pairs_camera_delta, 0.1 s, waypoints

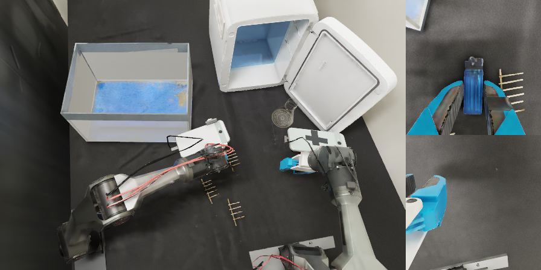R 282 108 911, 4 14 99, 99 15 -6, 29. L 43 80 989, 1 8 100, 96 -27 1, 26. Camera 968, 1 -36 -93

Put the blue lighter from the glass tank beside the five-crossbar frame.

R: position x=+0 y=+0 z=+0 rotation rx=+0.1 ry=-0.1 rz=+0.1 grip=+1 | L: position x=-1 y=+1 z=+1 rotation rx=+0.2 ry=+0.2 rz=+0.0 grip=+9
